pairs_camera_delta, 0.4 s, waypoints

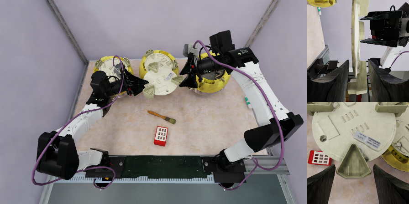R 122 -102 658, -86 15 48, 12 -86 49, 60. L -35 -81 675, 91 -36 18, -2 -50 -87, 30. Camera 852, -4 -50 -87

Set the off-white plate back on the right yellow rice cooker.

R: position x=+7 y=-2 z=+1 rotation rx=-0.3 ry=+1.0 rz=+1.6 grip=-40 | L: position x=-39 y=+15 z=-4 rotation rx=+2.3 ry=-2.1 rz=+0.4 grip=+1
